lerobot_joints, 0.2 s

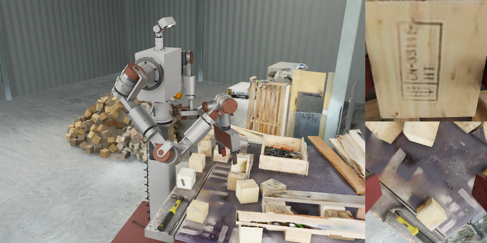R joints 145 -66 -111 -94 50 125 -11, 472 -320 265, 13 12 -98, 68 -73 0, 84. L joints -94 -98 149 -108 8 113 -54, 351 148 86, 12 0 -99, -3 -100 -1, 82. Torso joints 205. Base. Head 0 57. Camera 682 -1697 950, -29 89 -34, 95 31 0
{"right_j1.pos": 144.7, "right_j2.pos": -65.8, "right_j3.pos": -111.1, "right_j4.pos": -94.4, "right_j5.pos": 49.7, "right_j6.pos": 125.4, "right_j7.pos": -10.6, "right_grip.pos": 100, "left_j1.pos": -93.7, "left_j2.pos": -98.2, "left_j3.pos": 148.6, "left_j4.pos": -108.1, "left_j5.pos": 7.7, "left_j6.pos": 113.4, "left_j7.pos": -53.7, "left_grip.pos": 97, "t1.pos": 205.0, "forward.pos": 0.0, "left.pos": 0.0, "turn_left.pos": 0.0, "pan.pos": 0.0, "tilt.pos": 57.3}

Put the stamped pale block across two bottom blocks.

{"right_j1.pos": 144.7, "right_j2.pos": -65.8, "right_j3.pos": -111.1, "right_j4.pos": -94.4, "right_j5.pos": 49.7, "right_j6.pos": 125.4, "right_j7.pos": -10.6, "right_grip.pos": 100, "left_j1.pos": -93.8, "left_j2.pos": -98.3, "left_j3.pos": 148.6, "left_j4.pos": -108.3, "left_j5.pos": 7.6, "left_j6.pos": 113.7, "left_j7.pos": -53.7, "left_grip.pos": 79, "t1.pos": 205.0, "forward.pos": 0.0, "left.pos": 0.0, "turn_left.pos": 0.0, "pan.pos": 0.0, "tilt.pos": 57.2}
